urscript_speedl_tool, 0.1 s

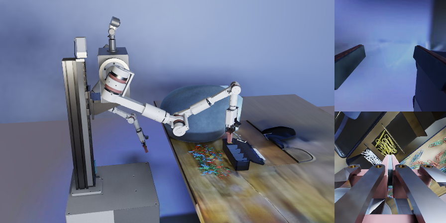R 349 782 1676, -2 100 2, -58 1 -82, 0. L -169 1209 2398, 30 95 6, 18 0 -98, 78. Base. Camera 873, 0 34 94, 100 0 0

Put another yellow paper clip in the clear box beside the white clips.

speedl(in_tool([0.022, -0.016, 0.020, 0.01, 0.05, -0.02]), a=5) # right
rq_move(255) # right
speedl(in_tool([0.000, 0.000, 0.000, 0.00, 0.00, 0.00]), a=5) # left
rq_move(0) # left
set_base([0.000, 0.000, 0.00])
